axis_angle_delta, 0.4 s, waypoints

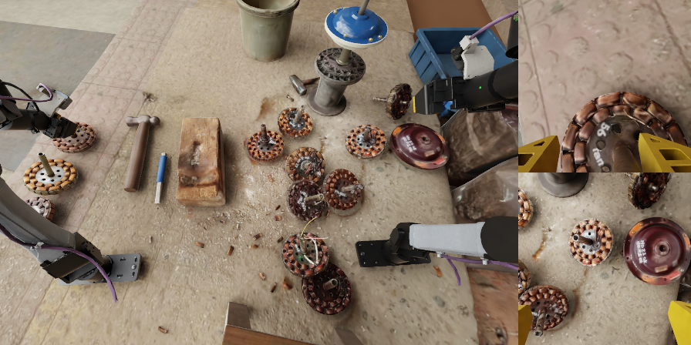R 275 -443 320, 48 -1 -88, 2 -100 2, 93. L 455 587 89, 61 -9 -79, -48 -84 -27, 51. Camera -82 -3 716, 45 -4 -89, -6 -100 2

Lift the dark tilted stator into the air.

right position: 0.0 0.0 0.0
left position: -3.0 -0.8 2.0; rotation: -0.84 0.54 -0.09 4.3; gripper: 7.0
